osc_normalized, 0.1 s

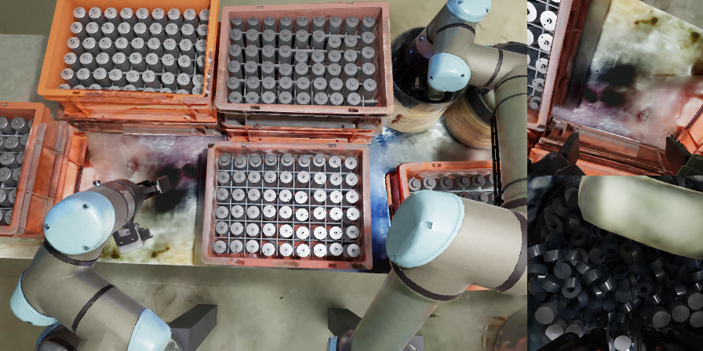R 756 -330 87, -2 12 -99, -99 -11 1, 23. L 404 296 264, 33 12 -94, -33 94 0, 88. Camera 268 11 1013, 22 3 -97, 2 -100 -2

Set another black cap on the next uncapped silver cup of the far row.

[-0.005, 0.028, 0.000, 0.000, 0.000, 0.000, 0.47, 0.000, 0.000, 0.000, 0.000, 0.000, 0.000, -0.99]
